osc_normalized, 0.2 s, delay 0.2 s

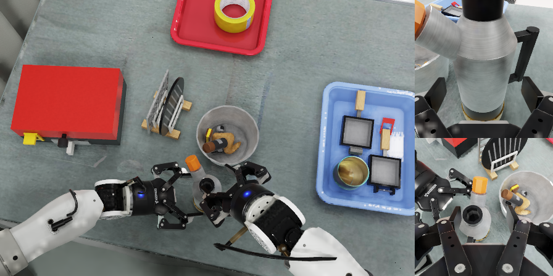R 341 -22 206, 41 56 -72, 81 -59 0, 63. L 326 11 84, 32 -88 -35, -94 -34 1, 88. Camera 156 -42 1052, 30 6 -95, 21 -98 0

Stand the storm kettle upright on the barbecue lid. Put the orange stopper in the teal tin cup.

[0.071, 0.081, -0.136, -0.016, 0.004, -0.081, 0.00, 0.003, -0.004, -0.006, -0.001, -0.007, -0.005, -0.08]
